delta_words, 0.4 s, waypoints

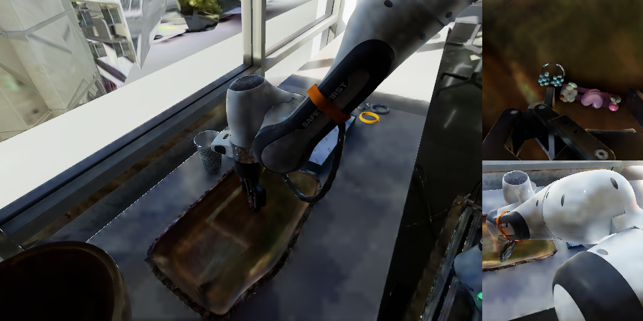R 5 555 472, 1 100 1, 35 0 -94, 76. Camera 574, -3 66 75, 100 4 0

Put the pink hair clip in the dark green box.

R right 1 up 1 tipaway 0 close 4
